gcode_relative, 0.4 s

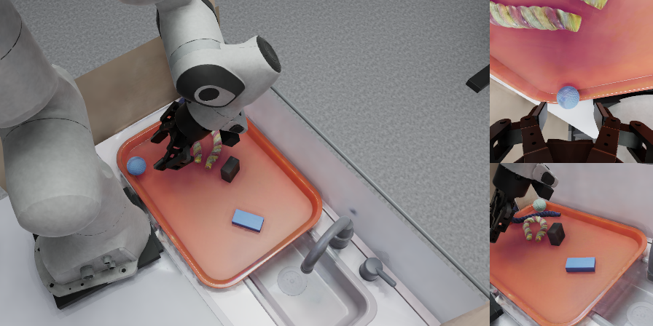R 151 98 78, -63 23 -74, -31 -95 -2, 57. Camera 74 -398 845, 25 43 -87, 87 -49 0

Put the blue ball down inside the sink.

G91 G1 X-5.3 Y6.7 Z-0.9 A1.2 B0.9 C3.4 S56.9
